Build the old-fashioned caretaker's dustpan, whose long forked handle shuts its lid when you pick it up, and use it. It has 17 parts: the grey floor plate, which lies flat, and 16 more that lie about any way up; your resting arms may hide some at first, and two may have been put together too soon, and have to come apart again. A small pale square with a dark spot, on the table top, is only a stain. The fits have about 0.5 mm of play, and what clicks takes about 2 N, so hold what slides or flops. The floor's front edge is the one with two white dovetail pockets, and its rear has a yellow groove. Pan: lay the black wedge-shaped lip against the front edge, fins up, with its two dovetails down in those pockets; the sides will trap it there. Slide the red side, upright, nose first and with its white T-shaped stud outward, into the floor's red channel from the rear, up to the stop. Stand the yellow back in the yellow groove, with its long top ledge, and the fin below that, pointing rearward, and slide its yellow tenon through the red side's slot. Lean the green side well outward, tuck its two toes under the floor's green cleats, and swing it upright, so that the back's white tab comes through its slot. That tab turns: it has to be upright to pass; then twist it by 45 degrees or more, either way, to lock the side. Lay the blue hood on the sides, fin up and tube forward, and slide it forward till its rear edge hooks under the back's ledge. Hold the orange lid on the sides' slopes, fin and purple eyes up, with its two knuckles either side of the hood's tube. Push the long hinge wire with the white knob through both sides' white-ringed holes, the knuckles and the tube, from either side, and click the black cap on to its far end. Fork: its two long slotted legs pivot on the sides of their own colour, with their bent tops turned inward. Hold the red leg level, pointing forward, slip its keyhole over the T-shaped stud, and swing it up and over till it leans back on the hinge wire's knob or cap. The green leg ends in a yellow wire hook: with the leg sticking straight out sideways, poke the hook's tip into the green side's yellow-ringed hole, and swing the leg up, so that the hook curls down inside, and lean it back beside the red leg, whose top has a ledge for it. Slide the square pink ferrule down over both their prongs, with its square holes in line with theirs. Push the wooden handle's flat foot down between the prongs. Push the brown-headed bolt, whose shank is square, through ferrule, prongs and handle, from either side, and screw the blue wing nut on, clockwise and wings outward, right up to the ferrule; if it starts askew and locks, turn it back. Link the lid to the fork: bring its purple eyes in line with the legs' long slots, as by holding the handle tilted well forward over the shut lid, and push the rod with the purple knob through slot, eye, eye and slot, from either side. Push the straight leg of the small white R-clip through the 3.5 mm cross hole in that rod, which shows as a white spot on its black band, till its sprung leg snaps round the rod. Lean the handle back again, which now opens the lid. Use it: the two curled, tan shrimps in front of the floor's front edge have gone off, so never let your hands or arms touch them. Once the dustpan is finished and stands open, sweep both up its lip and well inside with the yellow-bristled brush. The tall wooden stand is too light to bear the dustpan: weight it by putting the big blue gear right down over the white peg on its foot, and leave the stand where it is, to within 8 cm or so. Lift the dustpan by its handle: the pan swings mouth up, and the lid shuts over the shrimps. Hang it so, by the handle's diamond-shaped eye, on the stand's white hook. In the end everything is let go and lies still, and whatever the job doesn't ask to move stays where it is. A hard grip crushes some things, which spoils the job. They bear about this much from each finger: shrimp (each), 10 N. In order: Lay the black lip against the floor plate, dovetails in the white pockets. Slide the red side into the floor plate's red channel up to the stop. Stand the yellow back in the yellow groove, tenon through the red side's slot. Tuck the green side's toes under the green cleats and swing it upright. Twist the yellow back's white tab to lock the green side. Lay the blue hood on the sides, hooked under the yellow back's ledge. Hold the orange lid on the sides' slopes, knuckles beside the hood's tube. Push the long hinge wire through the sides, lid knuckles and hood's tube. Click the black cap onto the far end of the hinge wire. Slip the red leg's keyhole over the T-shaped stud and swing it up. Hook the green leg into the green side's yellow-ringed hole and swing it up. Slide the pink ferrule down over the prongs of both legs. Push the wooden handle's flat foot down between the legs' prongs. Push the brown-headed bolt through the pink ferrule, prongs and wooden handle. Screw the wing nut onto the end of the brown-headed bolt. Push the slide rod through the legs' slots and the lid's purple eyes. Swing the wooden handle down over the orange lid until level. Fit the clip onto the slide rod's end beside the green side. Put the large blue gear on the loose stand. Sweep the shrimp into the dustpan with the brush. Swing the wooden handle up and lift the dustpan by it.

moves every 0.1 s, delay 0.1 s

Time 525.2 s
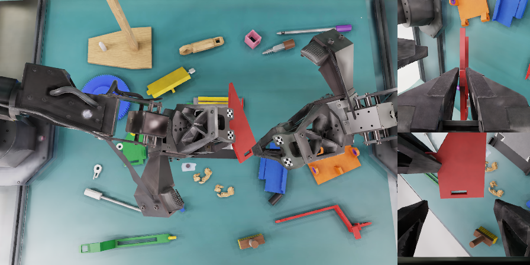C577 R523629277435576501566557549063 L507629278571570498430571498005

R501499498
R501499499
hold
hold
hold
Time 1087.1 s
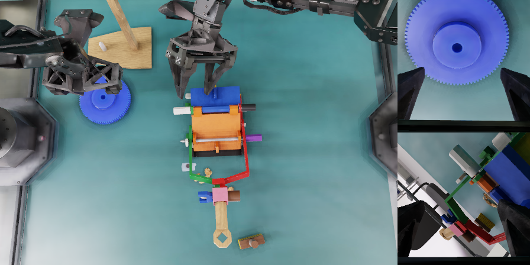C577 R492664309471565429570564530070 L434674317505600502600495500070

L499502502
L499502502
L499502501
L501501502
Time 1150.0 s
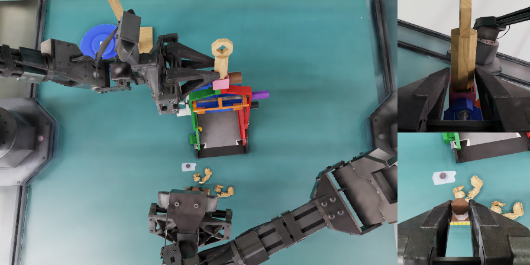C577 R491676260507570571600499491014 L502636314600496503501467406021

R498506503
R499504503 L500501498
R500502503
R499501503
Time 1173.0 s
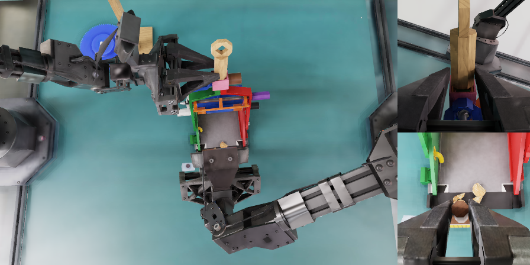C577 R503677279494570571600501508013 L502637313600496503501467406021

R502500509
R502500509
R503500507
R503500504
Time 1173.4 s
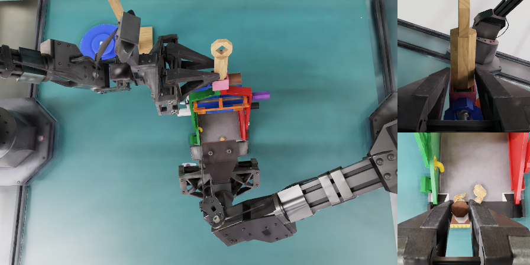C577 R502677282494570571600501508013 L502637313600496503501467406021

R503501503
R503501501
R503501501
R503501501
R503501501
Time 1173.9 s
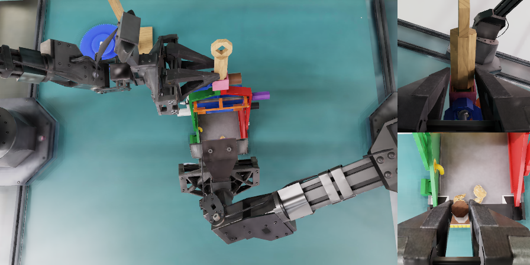C577 R502677282494570571600501508013 L502637313600496503501467406021

R502501501
hold
hold
hold
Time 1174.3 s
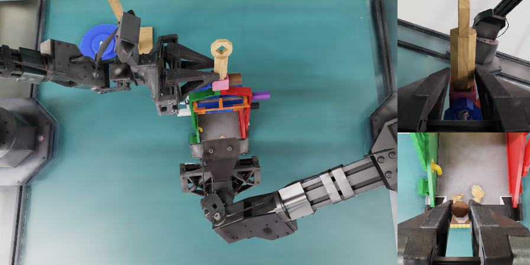C577 R503677282494570572600500508013 L502637313600496503501467406021

hold
R501500505
R501499511
R500499515
R499500516
R499501515
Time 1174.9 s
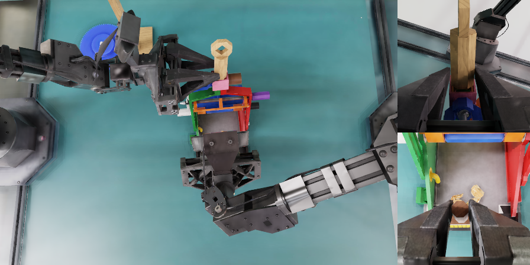C577 R503677286494570572600500508013 L502637313600496503501467406021

R499501514
R499501515
R500501515
R499501514
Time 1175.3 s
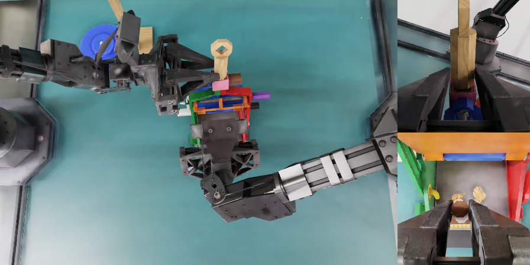C577 R503677292494570572600500508013 L502637313600496503501467406021

R500502512
R499501509
R500501509
R500501508
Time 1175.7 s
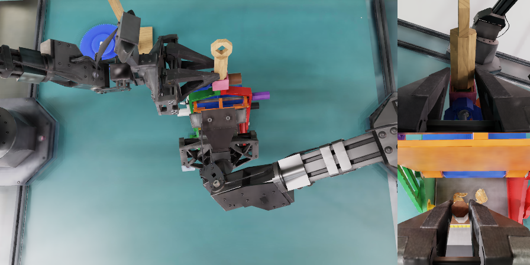C577 R502677295494570572600500508013 L502637313600496503501467406021

R500501509
R500501507
R500501504
hold
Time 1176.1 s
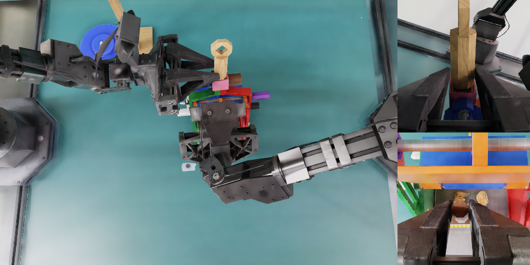C577 R502677298494570572600500508013 L502637313600496503501467406021

hold
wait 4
R500496492
R501492485500501498490
R501489472
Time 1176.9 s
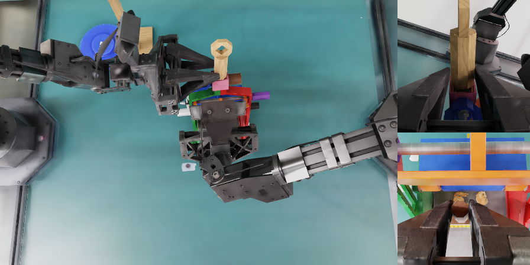C577 R503676298496569572600499507013 L502637313600496503501467406021

R500489459
R501490452
R502492452
R503494454
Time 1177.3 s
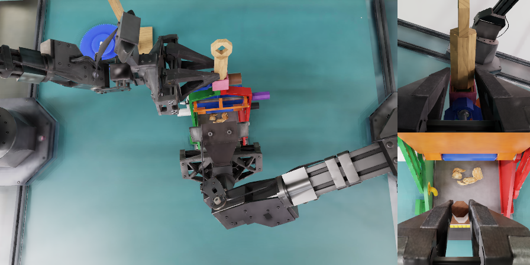C577 R504672286496570572600498508013 L502637313600496503501467406021

R503496455
R502499466
R503500466
R504500463
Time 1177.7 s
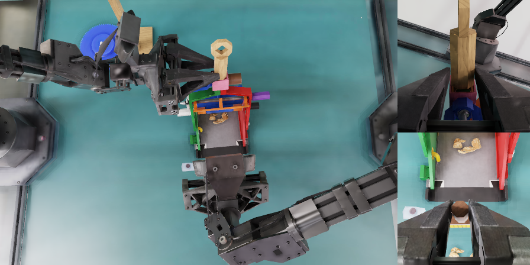C577 R505668273495570572600498508013 L502637313600496503501467406021

R503500468
R503504466
R502508468
R502510471
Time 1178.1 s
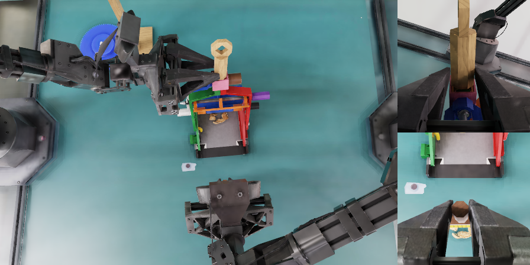C577 R507667263496570572600498508014 L502637313600496503501467406021

R501508480
R501511484
R500513487
R500514487
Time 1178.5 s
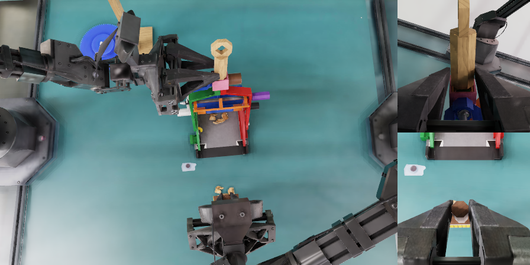C577 R507669257496570572600498508014 L502637313600496503501467406021

R500512488
R500512491
R499513494
R499513495
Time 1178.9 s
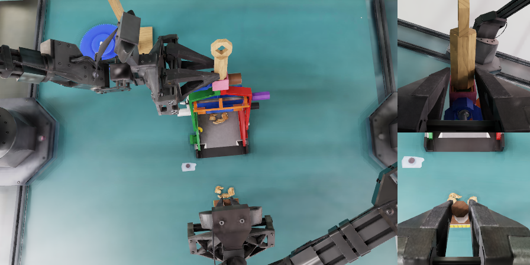C577 R508672255496570572600498508014 L502637313600496503501467406021

R499513495
R500513495
R501511495
R501508496
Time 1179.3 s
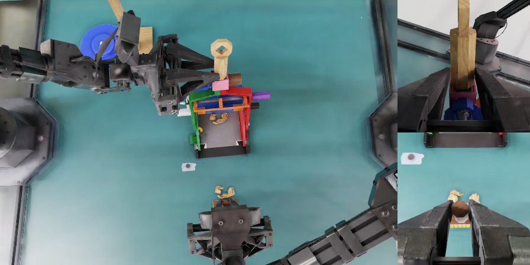C577 R507674255496570572600499508014 L502637313600496503501467406021

R501507497
R501507497
R501507497
R501507497
R501505496
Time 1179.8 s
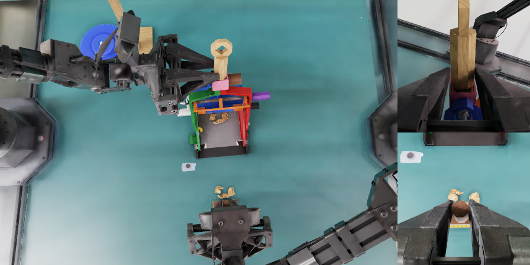C577 R507675254496570572600498507014 L502637313600496503501467406021

R500502497
hold
hold
hold
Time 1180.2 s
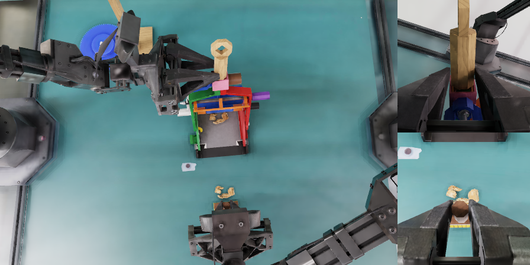C577 R508676254496570572600498508014 L502637313600496503501467406021

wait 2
R500501502
R500503503
R500504504
R501504506
R501504509
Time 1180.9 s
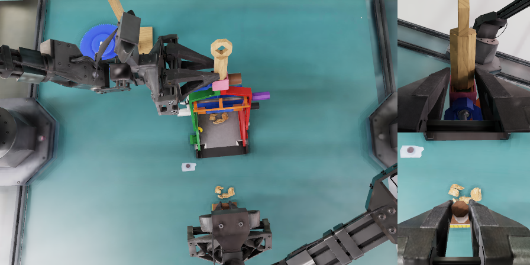C577 R507677253495570571600499508014 L502637313600496503501467406021

R501503512
R501501514
R500499515
R501498513
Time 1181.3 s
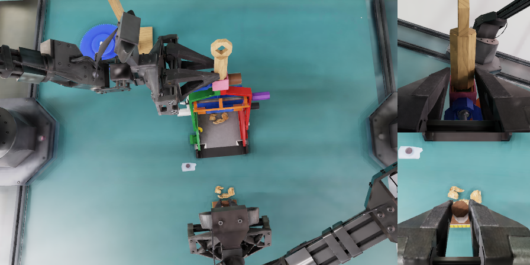C577 R507678255495570571600499509014 L502637313600496503501467406021

R501498512
R501498510
R501498509
R501498509
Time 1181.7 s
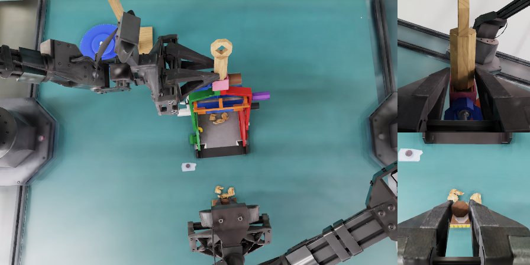C577 R507678255494570572600499509014 L502637313600496503501467406021

R501498509
R501498507
R501499504
hold
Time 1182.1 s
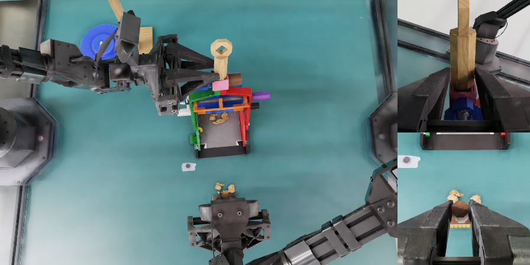C577 R507678258496569572600498507014 L502637313600496503501467406021

R500498498
R500498498
hold
R500498499
R500498499
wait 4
R500500505
R499501511
R498500516
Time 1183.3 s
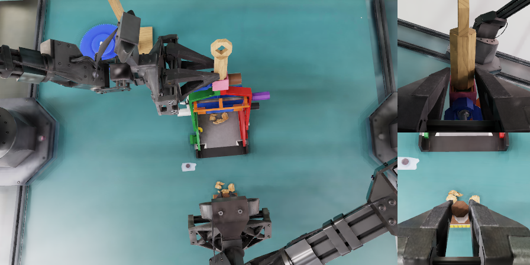C577 R507678259496570572600498507014 L502637313600496503501467406021

R497500520
R497500521
R497500520
R498500519
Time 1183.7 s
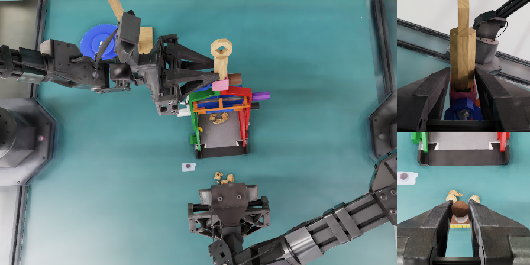C577 R507678264496570572600499507014 L502637313600496503501467406021

R498500519
R498500519
R497500519
R497500520
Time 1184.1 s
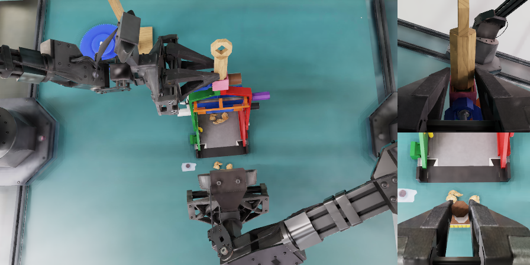C577 R507678271496570571600499507014 L502637313600496503501467406021

R498501519
R498501518
R498501516
R498501513
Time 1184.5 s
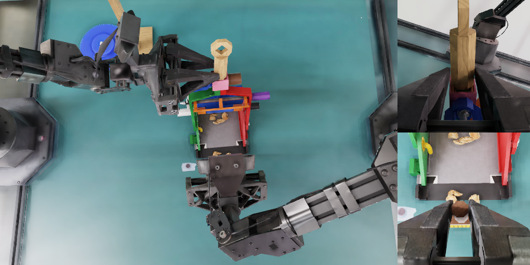C577 R506678276496570571600499507014 L502637313600496503501467406021

R499501509
R499500508
R499500508
R499499510
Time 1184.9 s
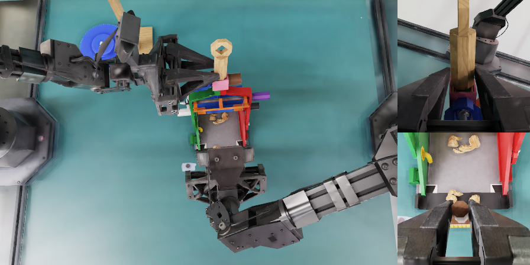C577 R506677279496570571600499507014 L502637313600496503501467406021

R499500511
R498500508
R498500505
R499500502
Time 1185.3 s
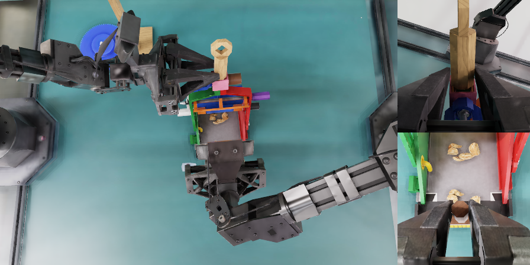C577 R506677282496570571600499507014 L502637313600496503501467406021

R499501501
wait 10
R500500506
R499500512
R499499515
R498498517
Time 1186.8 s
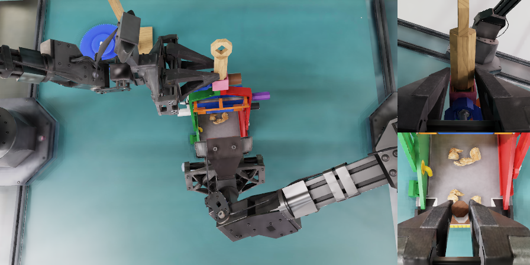C577 R505677284495570572600499508014 L502637313600496503501467406021

R499499520
R499500522
R500500515
R500501512
